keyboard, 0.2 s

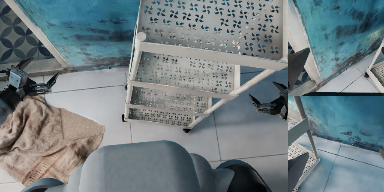R 418 1030 253, -38 59 71, 89 3 46, 101. L -316 914 301, 46 44 78, 87 -3 -50, 101. Camera 1395, 0 98 21, 100 0 0

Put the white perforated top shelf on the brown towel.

L> d19 r40 i3 e8 l2
